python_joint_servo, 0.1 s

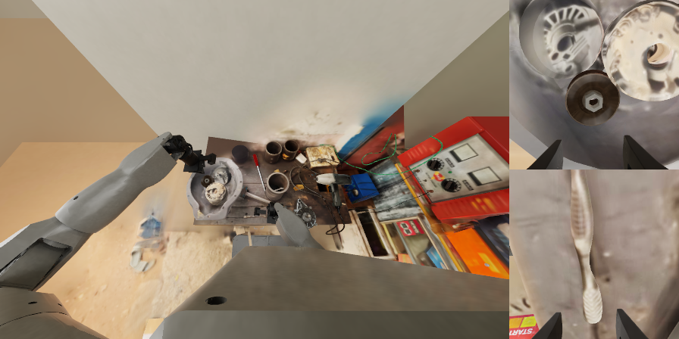R joints 15 -12 33 99 82 -41 78, 278 -46 39, 0 -2 -100, 99 -11 0, 32. L joints 16 61 -34 -108 -17 30 78, 463 315 279, 0 -17 -99, -100 0 0, 34. Torso joints -99. Base. Camera 159 61 908, 44 0 -90, 0 -100 0
right.servo_j([0.262, -0.216, 0.574, 1.736, 1.430, -0.711, 1.362])
right.gripper.move(0.032)
left.servo_j([0.274, 1.072, -0.591, -1.882, -0.299, 0.525, 1.359])
left.gripper.move(0.034)
torso.move(-0.099)
base.move(0.000, 0.000, 0.000)

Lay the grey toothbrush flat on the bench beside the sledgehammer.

right.servo_j([0.292, -0.204, 0.536, 1.805, 1.494, -0.693, 1.443])
